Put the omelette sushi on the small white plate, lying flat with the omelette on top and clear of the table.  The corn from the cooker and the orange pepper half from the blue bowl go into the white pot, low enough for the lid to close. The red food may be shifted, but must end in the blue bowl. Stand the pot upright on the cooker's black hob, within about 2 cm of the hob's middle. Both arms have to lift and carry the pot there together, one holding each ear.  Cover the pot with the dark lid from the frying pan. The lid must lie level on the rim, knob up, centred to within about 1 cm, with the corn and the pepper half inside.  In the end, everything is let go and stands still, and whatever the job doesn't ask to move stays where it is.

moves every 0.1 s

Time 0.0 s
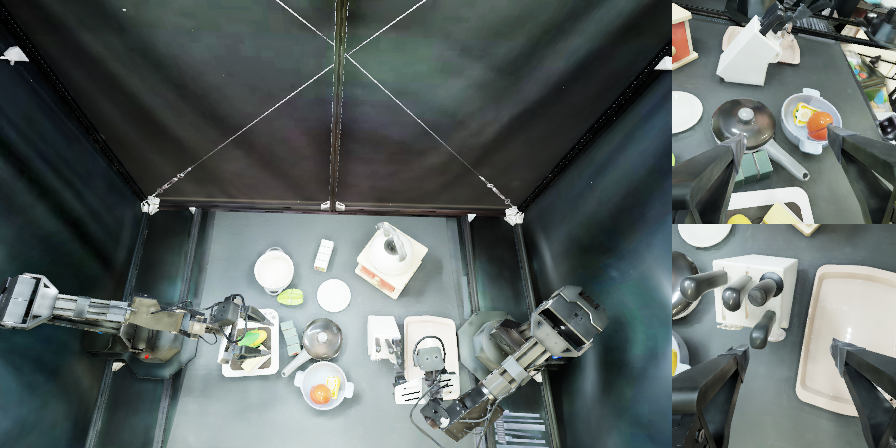C565 R555772279483576563598507518063 L471763291593535489497476403062

L497497498497498503500
L495493496494496506500
L491494490492495510500
L489496486491495513500
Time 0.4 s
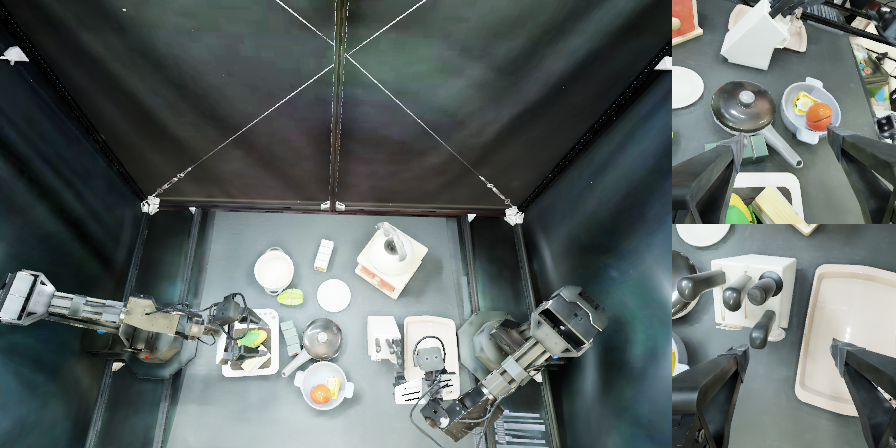C565 R556772279483576563598507518063 L468764291589545492507468405062

L487501485491494516500
L488504486492494517500
L489505487494494518490
L490505488495494518490
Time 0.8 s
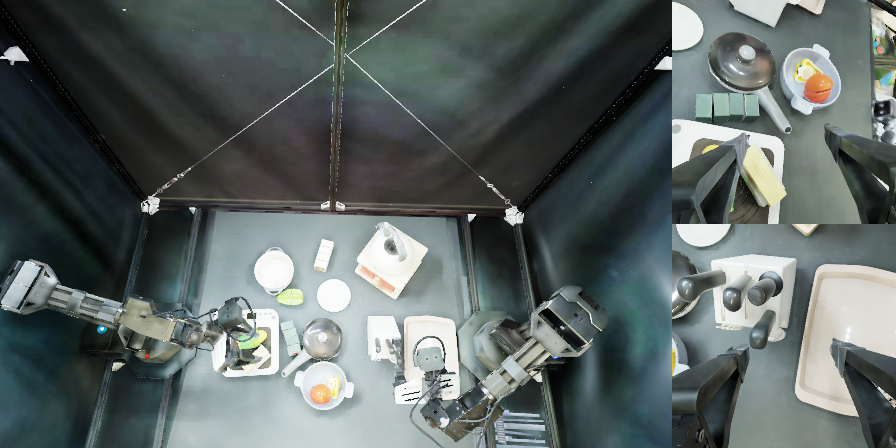C565 R555772279483576563598507518063 L463768287577563494524462411056

L491505489496493519494
L491506489497492519500
L492506489498492519500
L492505489500492519500
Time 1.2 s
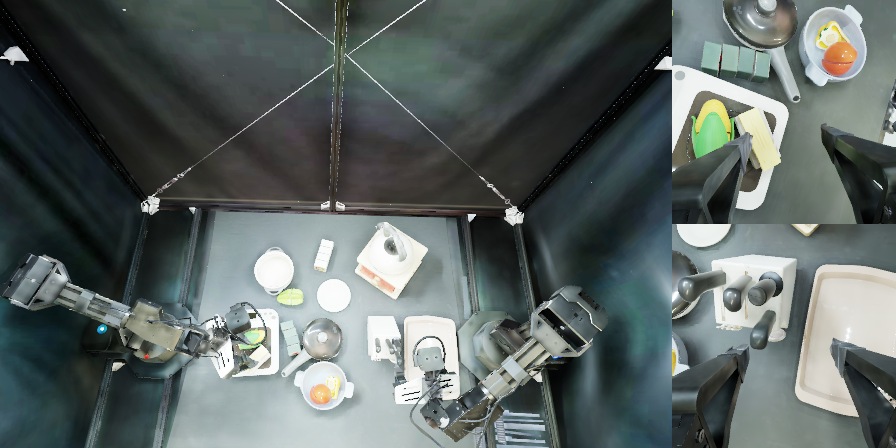C565 R555772279483575563598507518063 L459772284559581499543467416053

L493505491501492518500
L494505491502492518500
L496505492502491518500
L496506493503491518500
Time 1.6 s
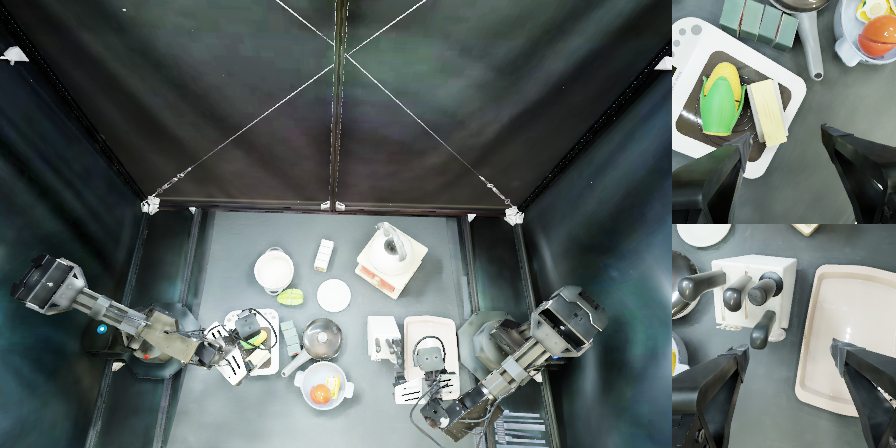C565 R555772279483575563598507518063 L456776282536593507560482422053

L498506495503491517500
L499505496504490517500
L501508496503492513500
L502510497502495508500
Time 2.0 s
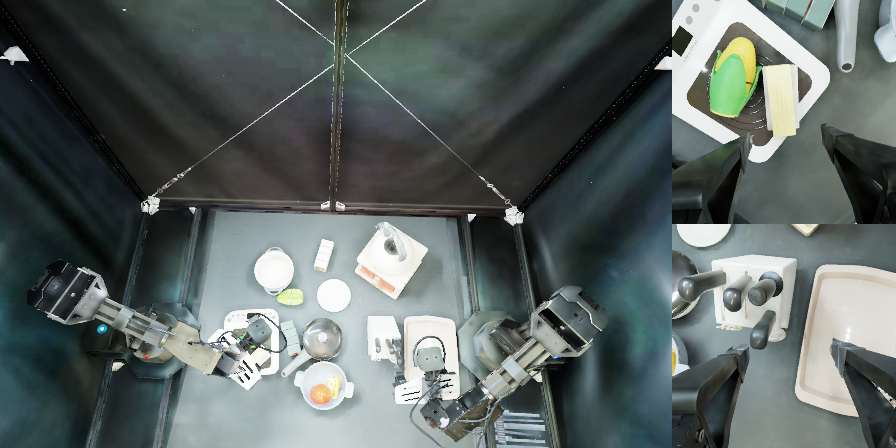C565 R555772279483575563598507518063 L455781281515598514570499429053

L502508498502497504500
L503505499
L503504499
L504503498
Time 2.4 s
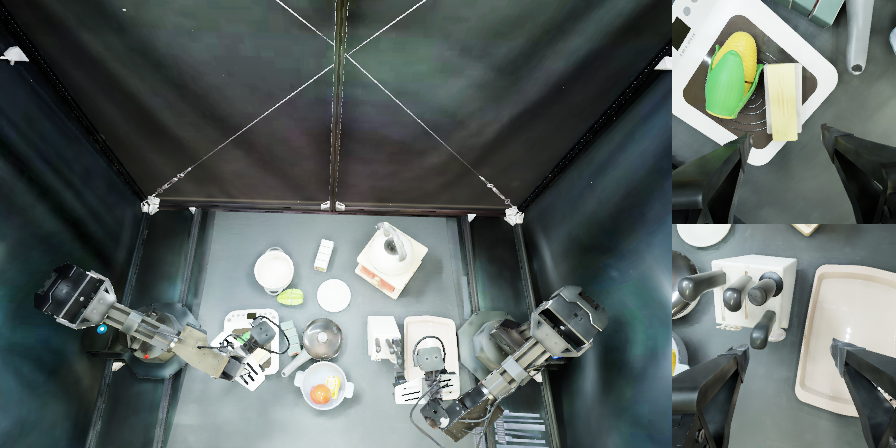C565 R555772279483575563598507518063 L455784280512598515572502431053

L502505499
L501506500
L500507500
L500504500
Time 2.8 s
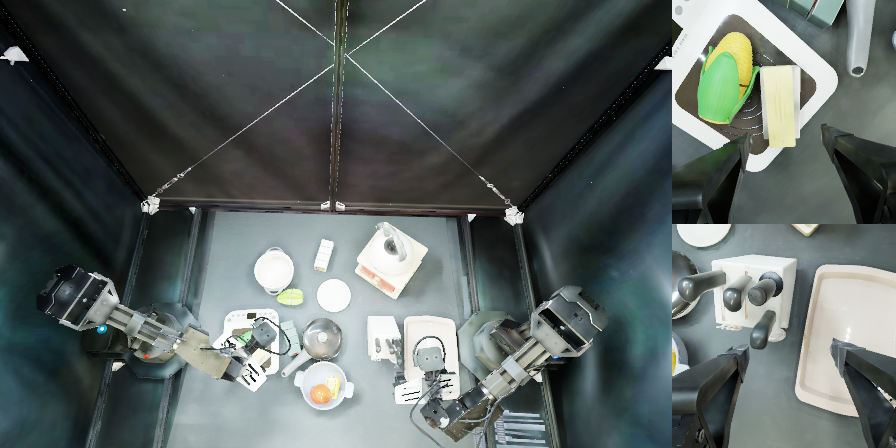C565 R555772279483575563598507518063 L455787280512598515572501431053

hold
hold
hold
hold
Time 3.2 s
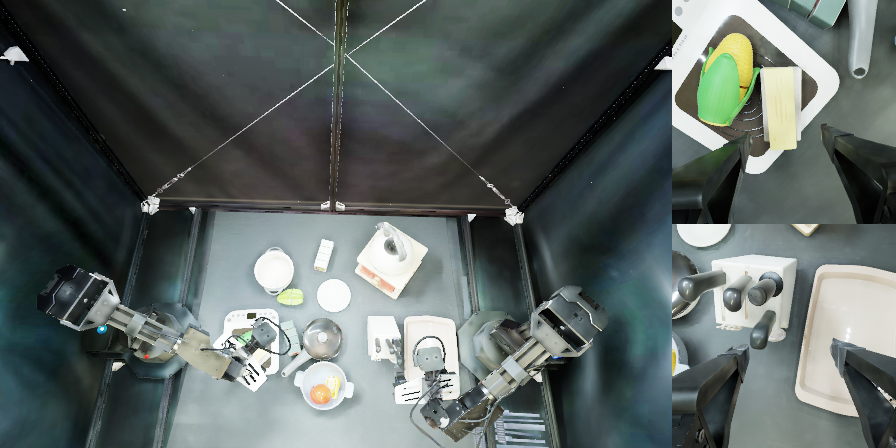C565 R555772279483575563598507518063 L455787281512598515572502431053

hold
hold
hold
hold
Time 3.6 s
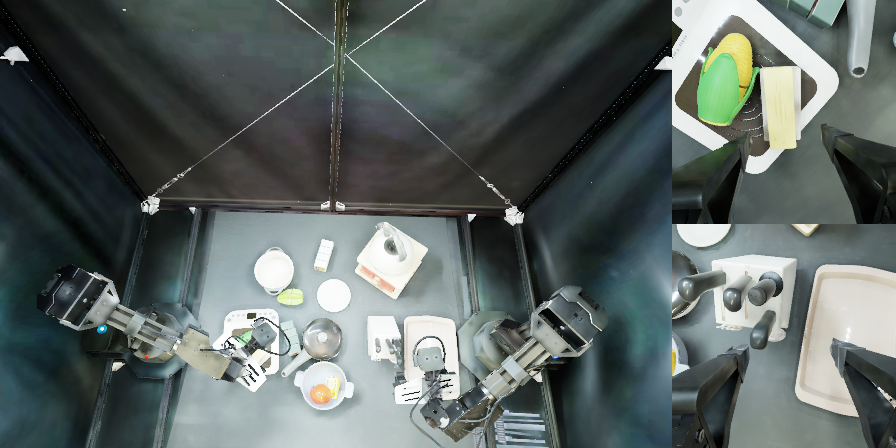C565 R555772279483575563598507518063 L455787280513598515572502431053

hold
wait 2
L499507502500501500500
L497515504499502500500
L498520505
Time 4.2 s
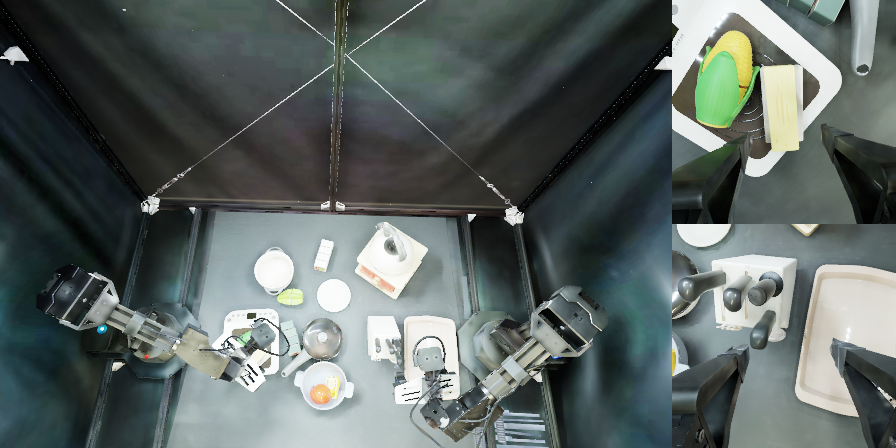C565 R555772279483575563598507518063 L455790280514598515571500429053

L499521505
L499522504
L500522503
L501516503
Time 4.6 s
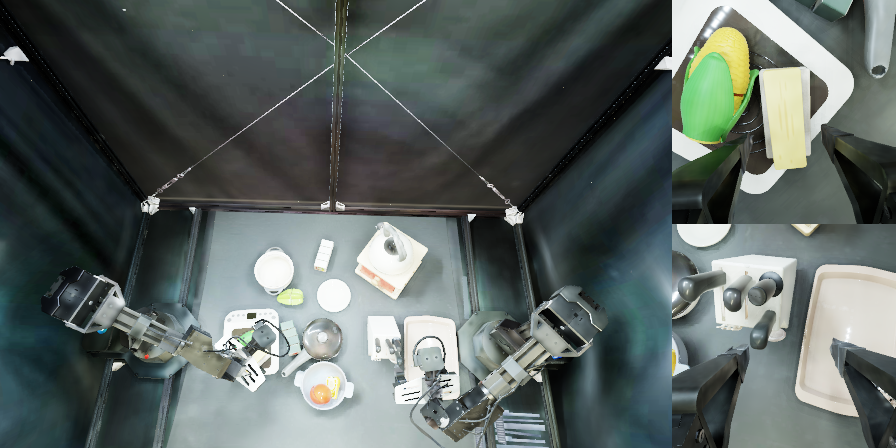C565 R555772279483575563598507518063 L454796281514598514570500428053

L501510502
L501506503
L500504503
L500504503501499500460
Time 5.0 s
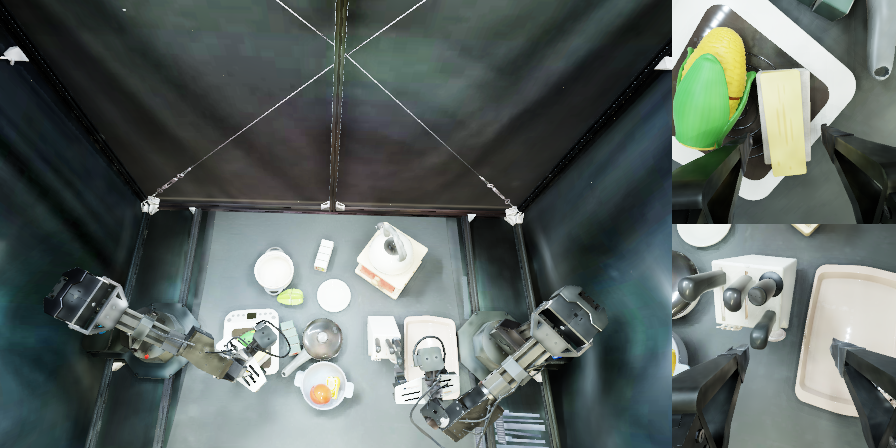C565 R555772279483575563598507518063 L455797281514598514570500429046

L500504503501499500460
L500503502500500501461
L499503502500500501465
L499503501500500501465
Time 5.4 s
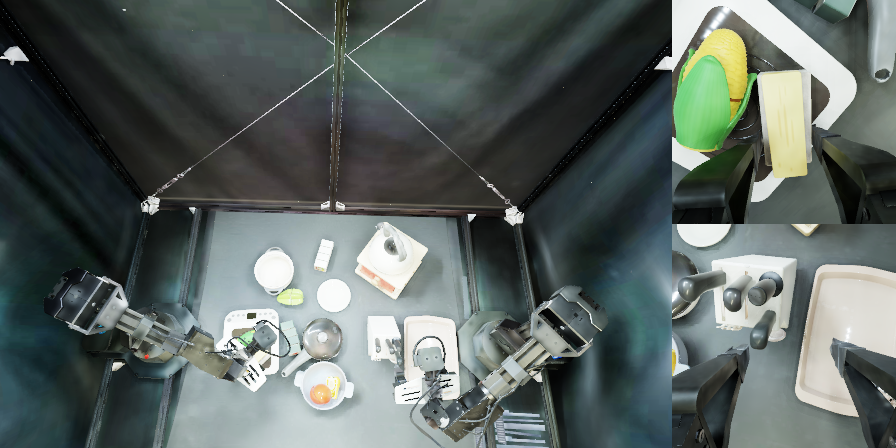C565 R555772279483575563598507518063 L455797281515598514570500429036

L499503502500500501465
L500489502
L501475502
L514461511
L528453520
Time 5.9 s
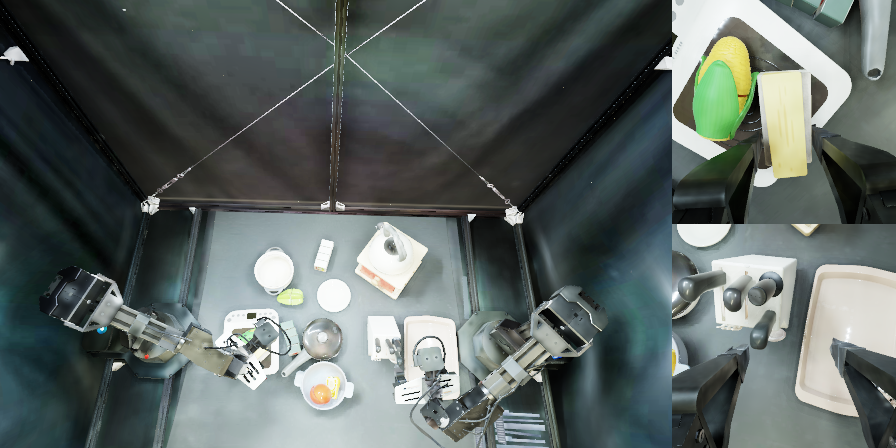C565 R555772279483575563598507518063 L456790283512598515569503428036

L535467527499498498490
L536481529499497498490
L536491528
L526494519
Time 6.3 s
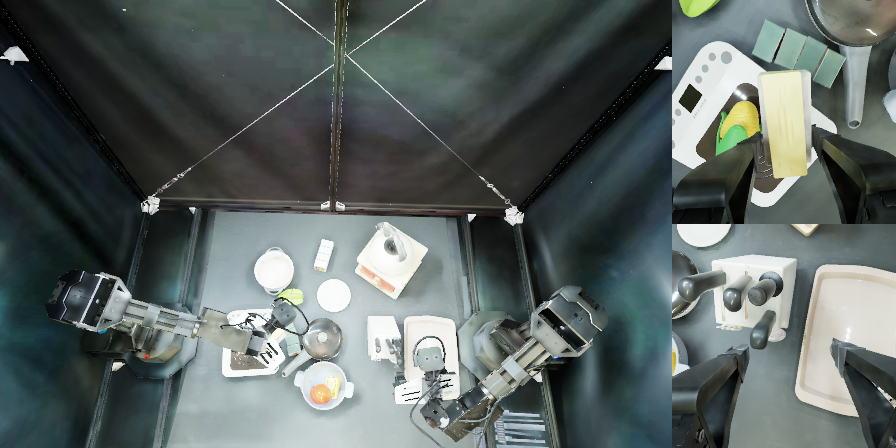C565 R555772279483575563598507518063 L467784293512598515571502429036

L527495520
L531497522
L535497528
L527497521500499497490
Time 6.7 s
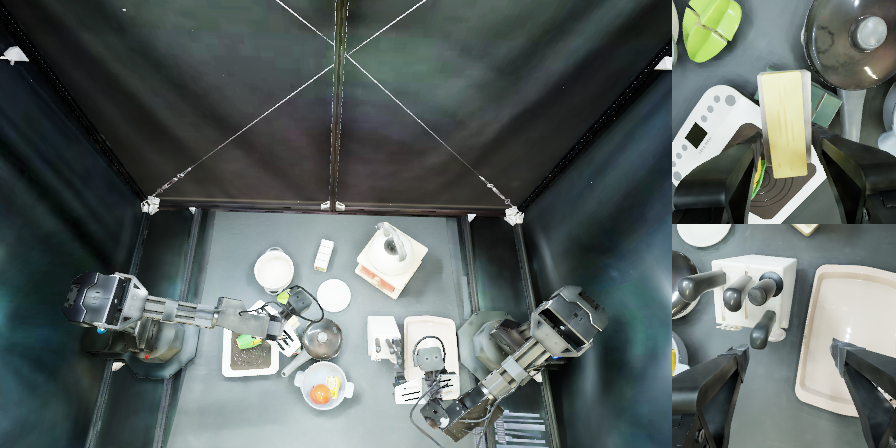C565 R555772279483575563598507518063 L475785301511598515571502429036

L527497521500499497490
L532497524
L536497529
L528496522
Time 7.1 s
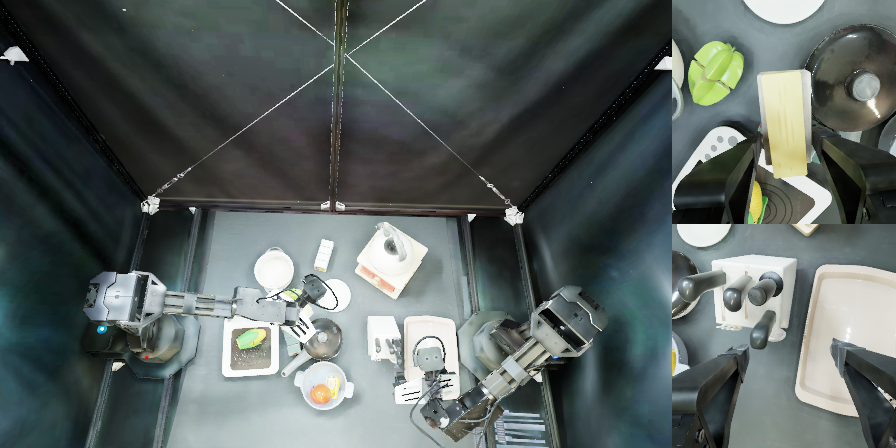C565 R555772279483575563598507518063 L484786309512598515571502429036

L527496521
L530497524
L535497528
L527495523500498498490
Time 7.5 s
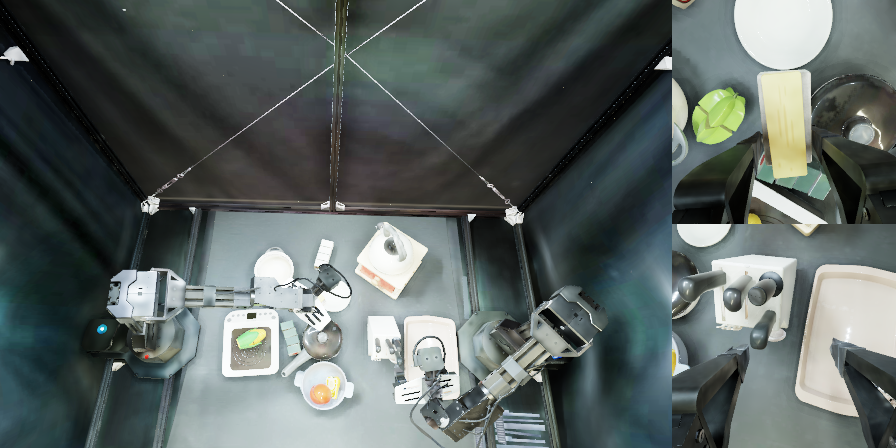C565 R555772279483575563598507518063 L493788316512598514571502429036

L527495523500498497490
L530496523500499497490
L531497526
L522495519
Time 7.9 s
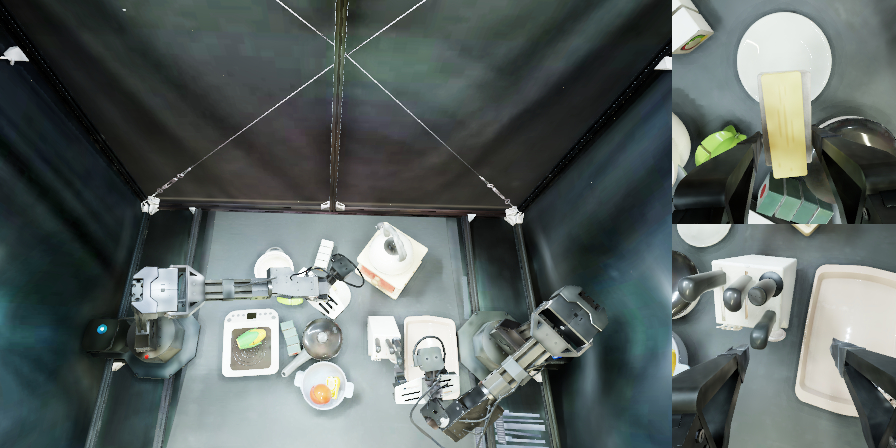C565 R555772279483575563598507518063 L501790324511598514571502430036

L519496515500500497490
L517498513
L517499513500500497490
L514496511500499497490
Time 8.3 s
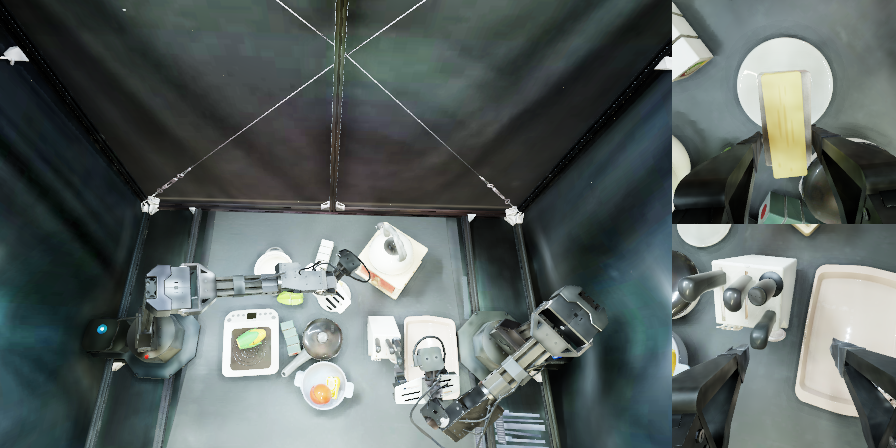C565 R555772279483575563598507518063 L505793327511598514571502430036

L510497507500499497490
L507498504500500497490
L507499504501500496490
L506499503501500497490
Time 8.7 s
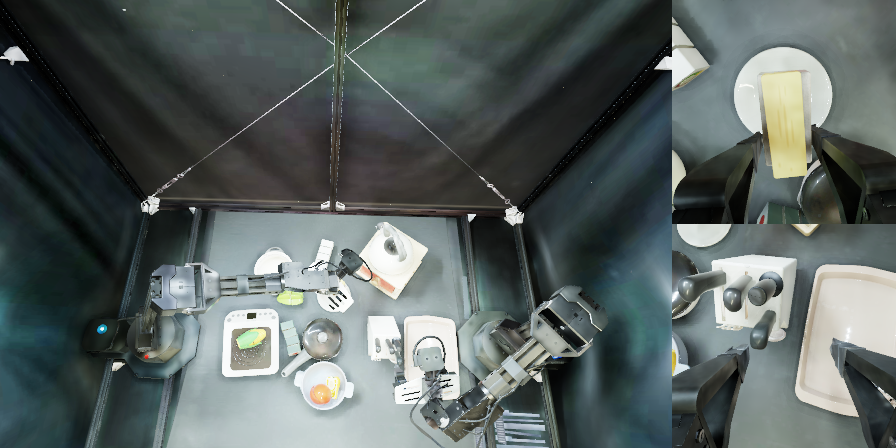C565 R555772279483575563598507518063 L507794328512598514571501430036

L504501503
L502502503
L502500503
L502497503
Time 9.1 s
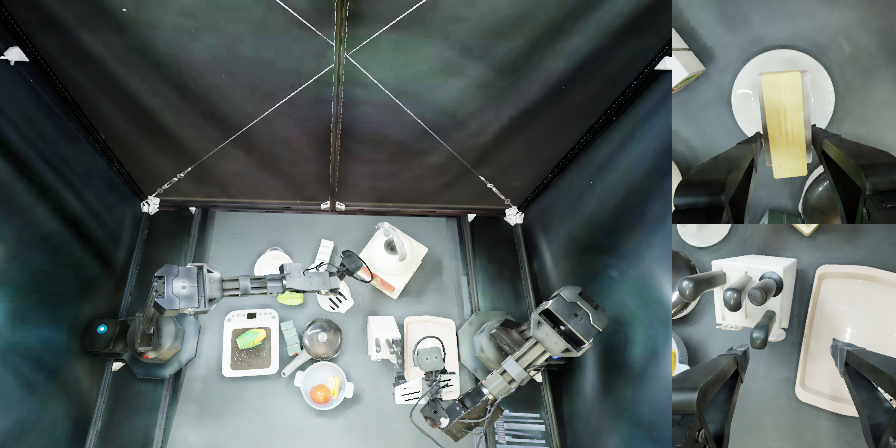C565 R555772279483575563598507518063 L507797328512598514571502429036

L502495502
L502494502
L503494503
L502494503
L502494502
L502494502
L502494502
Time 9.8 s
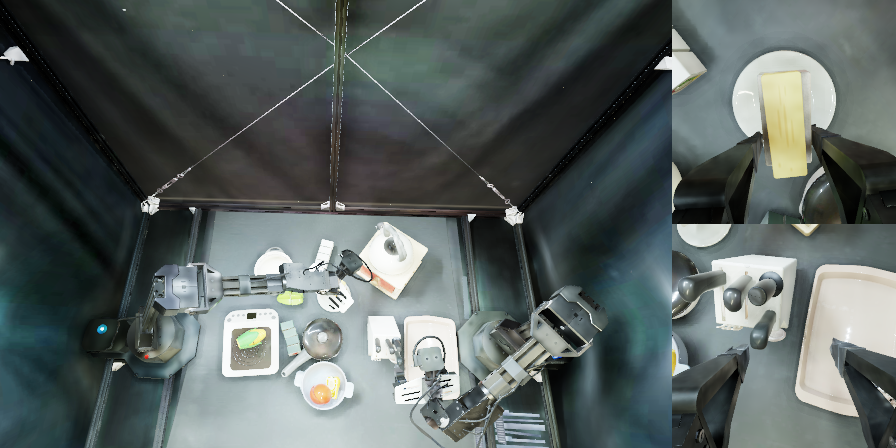C565 R555772279483575563598507518063 L507797329512598514571501430036

L502495501
L501495500
L501495500
L501496500
L501497500
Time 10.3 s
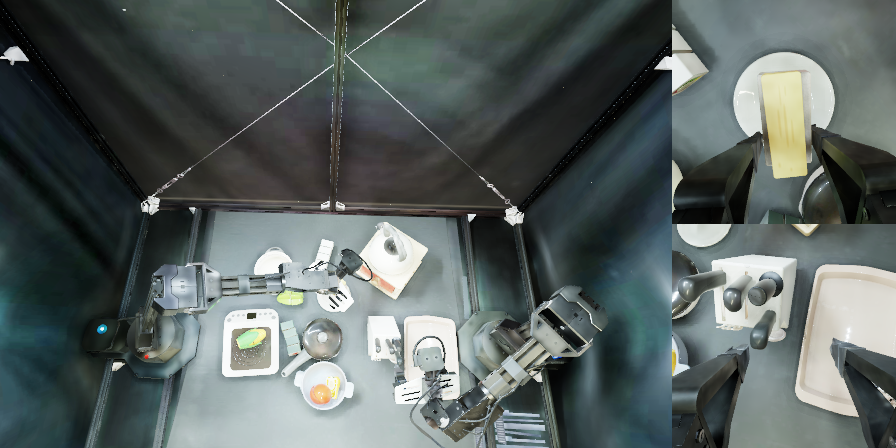C565 R555772279483575563598507518063 L507796329513598514571501430036

hold
hold
L500509499
L500518499
L498525498
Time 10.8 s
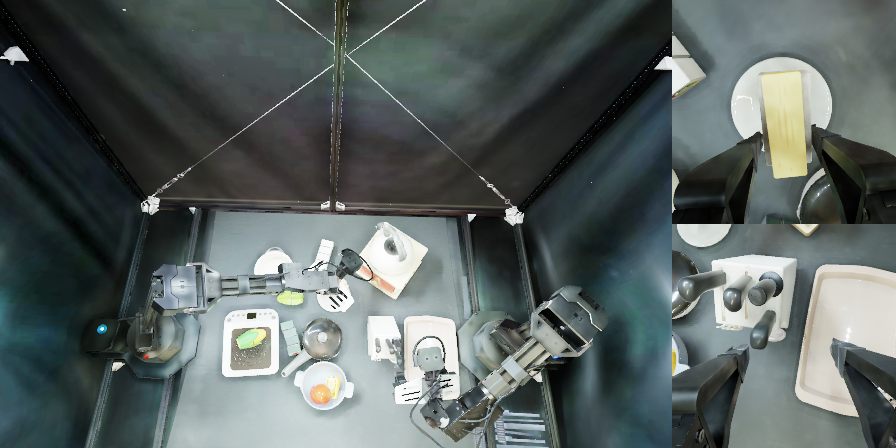C565 R555772279483575563598507518063 L508797329515598515571499430036

L496530498
L496528498
L496522498
L496517498
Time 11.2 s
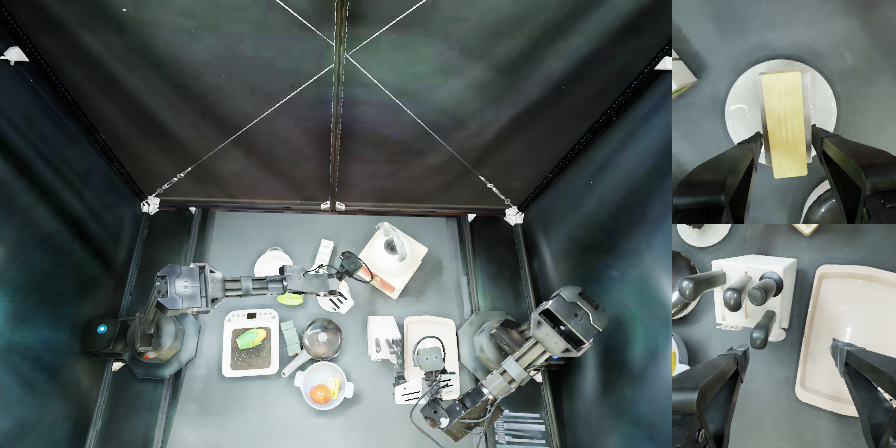C565 R555772279483575563598507518063 L508801329516598515571499430036

L495514498
L495513498499500503517
L495513498499500503517
L495513498499500503514
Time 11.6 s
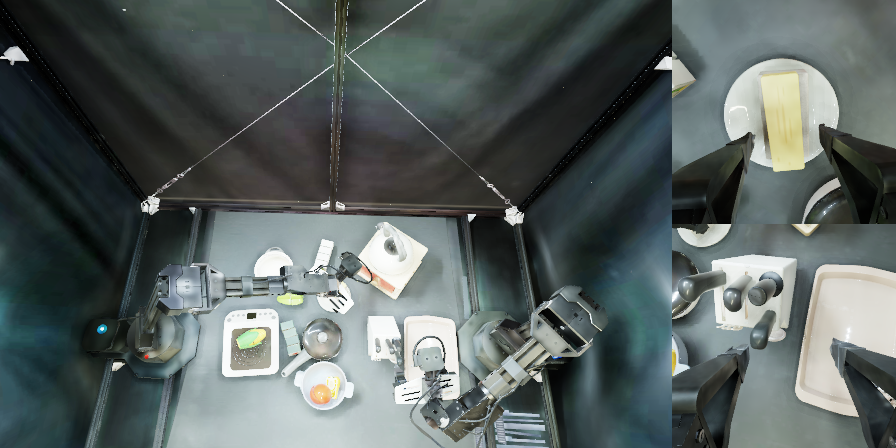C565 R555772279483575563598507518063 L508803329515598515571500430050

L496510498
L497506499
L499503499
hold
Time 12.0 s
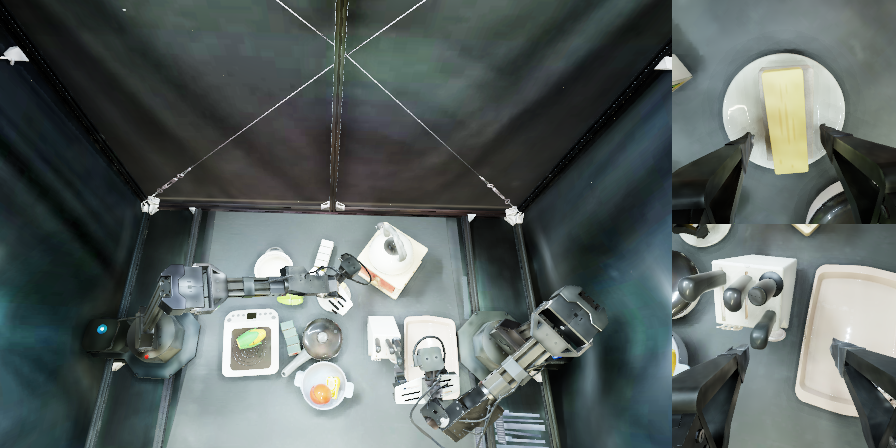C565 R555772279483575563598507518063 L507804329514598514571500430051

L501489500
L503476501
L496462496501502500500
L487451490501505500500
